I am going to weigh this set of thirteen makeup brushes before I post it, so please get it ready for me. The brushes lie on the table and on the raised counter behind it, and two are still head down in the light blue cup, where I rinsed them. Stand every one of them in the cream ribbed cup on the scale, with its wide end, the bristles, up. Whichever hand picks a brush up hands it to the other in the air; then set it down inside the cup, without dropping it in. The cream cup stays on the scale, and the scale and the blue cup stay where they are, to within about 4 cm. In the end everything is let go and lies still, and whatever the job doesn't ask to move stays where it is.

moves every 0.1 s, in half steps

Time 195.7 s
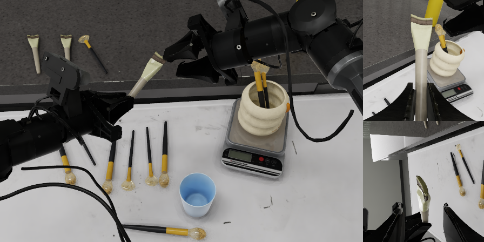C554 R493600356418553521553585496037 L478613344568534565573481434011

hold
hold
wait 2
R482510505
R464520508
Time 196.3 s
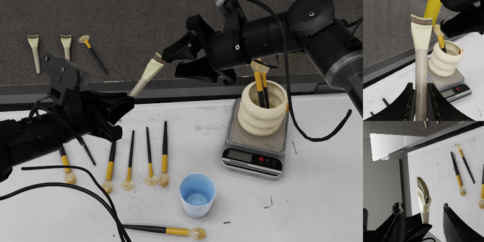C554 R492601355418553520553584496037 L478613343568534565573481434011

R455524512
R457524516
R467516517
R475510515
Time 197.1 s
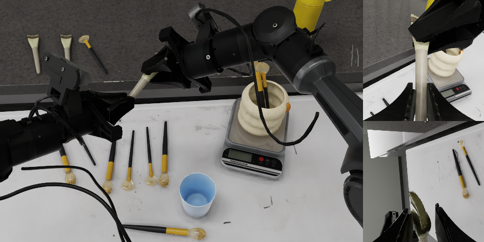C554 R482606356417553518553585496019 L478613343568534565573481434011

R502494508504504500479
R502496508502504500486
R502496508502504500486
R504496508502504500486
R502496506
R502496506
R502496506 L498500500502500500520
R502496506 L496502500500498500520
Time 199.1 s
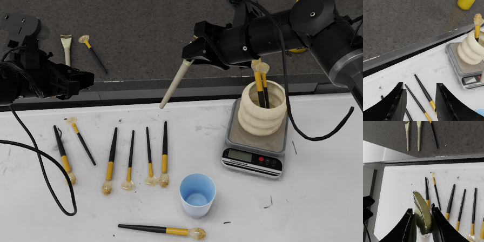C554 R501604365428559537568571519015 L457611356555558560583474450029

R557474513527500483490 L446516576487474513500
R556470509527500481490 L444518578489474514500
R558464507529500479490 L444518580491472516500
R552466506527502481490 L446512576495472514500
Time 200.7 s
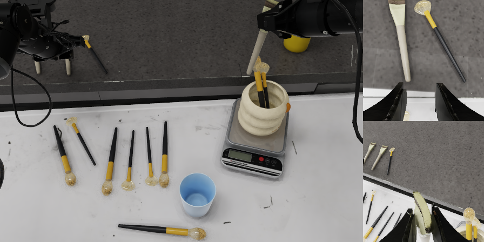C554 R532590368452557567587520545015 L433636396503583555599492507029

R553526526513506475490 L467476555525476517500
R547524522511506478490 L470470551527480517500
R543524520509506480490 L472464551527480515500
R539520520509506482490 L474458549529482515500
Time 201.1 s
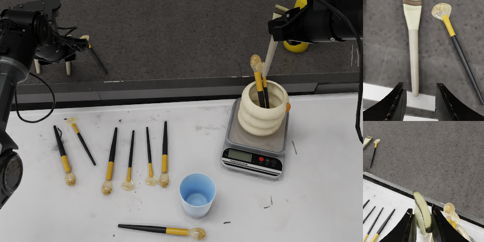C554 R537595370458559569588510546015 L430643401494583555598496518029

R529512517509504486490 L478446537527490513500
R527506515509504488490 L480444533525494513500
R527504513508504490490 L482440533527496513500
R527504513506506490490 L481442531527496513500
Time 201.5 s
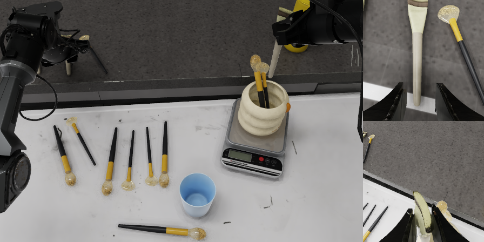C554 R539596370460560570588506546015 L429646403491583555598497521029

R527504513507506488490 L483444531527496513500
R525504513509506488490 L482444533527496513500
R525502513508506490490 L482444535527496513500
R523502513508504492490 L484440533527498513500
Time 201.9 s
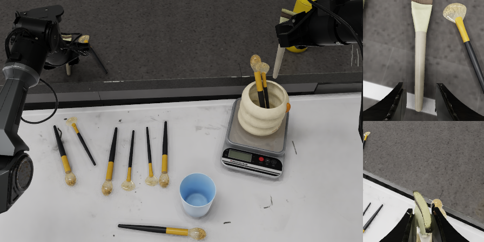C554 R540597370462560570589503546015 L429649404489583555597497523029

R521500513506504492490 L485432529527498513500
R518500511506504494490 L487424527527500513500
R516500511504506496490 L487422529527500513500
R516500511504506496490 L487422527527500513500
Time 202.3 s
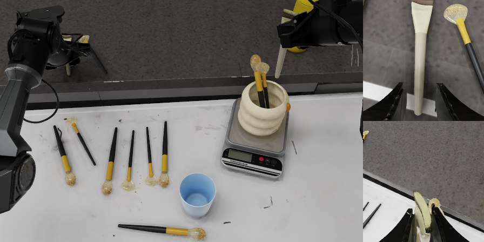C554 R541597371462560571589501546015 L429649405488582556597498524029

R516498511504506496490 L485424523525500513500
R514500509504504496490 L487434521524500511500
R508500506 L491444520520500507500
R504500504 L495464514514500505500
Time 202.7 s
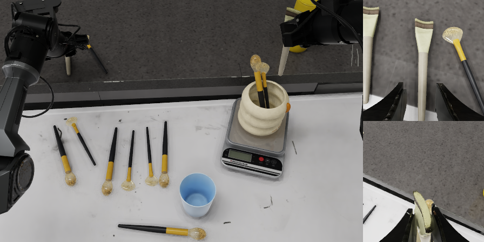C554 R543597372464559572589499545015 L427642407484577562597500524029

L498484508508500502500
L500492504
hold
hold
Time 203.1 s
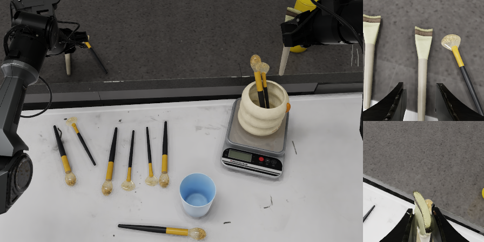C554 R543597372465559572589499545015 L427641408484575564597500524029

hold
hold
hold
hold
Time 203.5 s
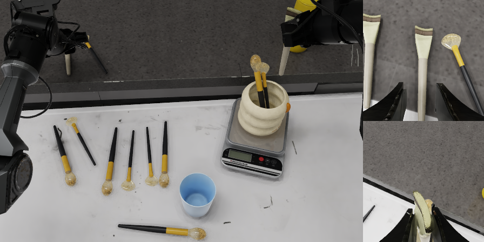C554 R543597372465559572589499545015 L427641408484575564597500524029

hold
R498530502496500498508 L500522508
R498560506492500496500 L499546516
R496560504492500496500 L499544516
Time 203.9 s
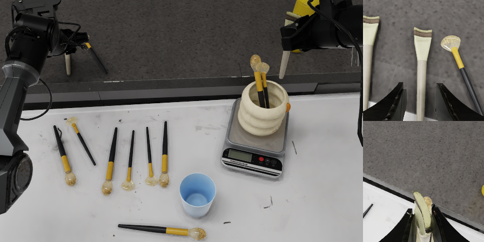C554 R544601372466560572590498544015 L427642409484574566597500524029

R496572506492500496500 L499554516
R494584506492500496500 L497560514
R496572506492498496500 L497548512
R494574504492498498500 L496544510
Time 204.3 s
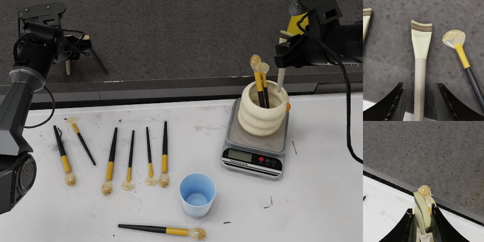C554 R544611373468563570590497543015 L427649411484574565597500524029

R492576504494498500500 L496542510
R492580504494498500500 L496538508
R492582504492498500500 L494538508
R490574502492498500500 L494532506
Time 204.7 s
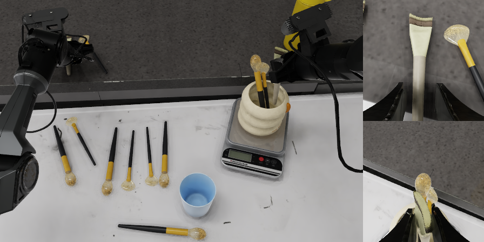C554 R544622374469565569590497543015 L427653412484574565597500524029

R490568500494498500500 L494528506
R490562498494498500500 L494522504498498500471
R490558498494498500500 L494518502496498500471
R492554496492498500500 L494512502498498500486
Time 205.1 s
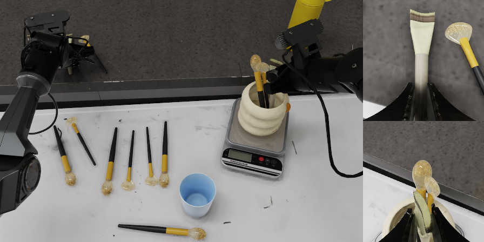C554 R544631374470566569590496543015 L427655413484574565597500524011

R492550494492496500500 L494512500496500500490
R490546494492496500500 L496488490496500500490
R490544494492496500500 L497464484496498500490
R490542492492496500500 L519444477496508496490
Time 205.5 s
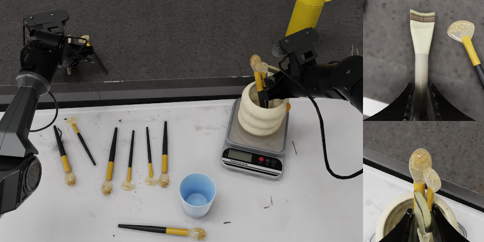C554 R544635375470566569590496543015 L427655412483575564597500525011

R490540492494496500500 L537426474498518492490
R490532490494496500500 L537440482500518492490
R490524490494496500514 L547454480500522492490
R488518489494496502513 L555470477498528490490
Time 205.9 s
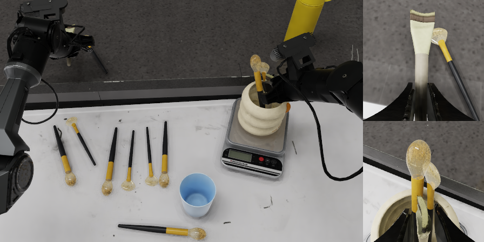C554 R544638375471567569590496543024 L432644408492576565599497515011

R497498474494496502506 L565472473499534488490
R504480460492496502500 L573466473503536484490
R511460444492496502511 L571464473505536484490
R517446435492496502511 L567466473505534482490
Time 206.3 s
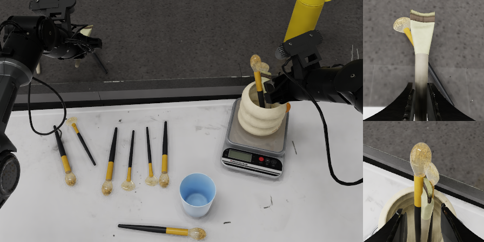C554 R545633371471566569591496542035 L441639403509576564600491497011

R515462443490496502505 L553474480505526486490
R499462444485500513500 L551476476505524484490
R483458443479504523500 L551476472505526482490
R478466451479504523500 L545480476505522484490
